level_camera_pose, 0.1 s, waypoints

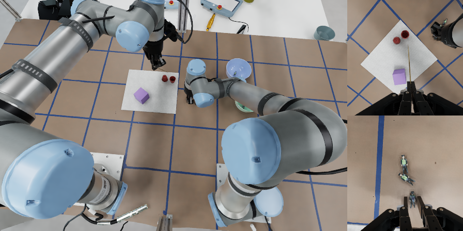R 98 868 413, -1 100 0, 5 0 -100, 21. L -79 615 451, -6 100 -6, 66 0 -76, 2. Camera 883, 1 94 33, 100 -1 0
R525717353499600500505500400021 L480654363494600494566500424002

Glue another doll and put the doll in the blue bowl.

R525717353499600500506500400019 L480654363494600495566500424000
